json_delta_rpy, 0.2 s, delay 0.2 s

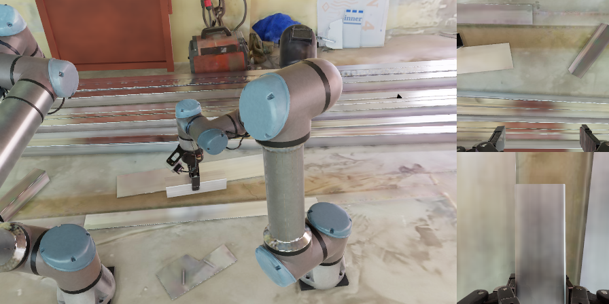R 349 11 53, 0 0 -100, -100 -8 0, 52. L 373 387 415, 46 1 -89, 0 100 1, 87. Camera -624 13 1000, 76 -9 -64, -12 -99 0

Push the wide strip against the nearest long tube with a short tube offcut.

{"right": {"position": {"x": -0.2, "y": -0.1, "z": -2.8}, "grip": 0.19}}
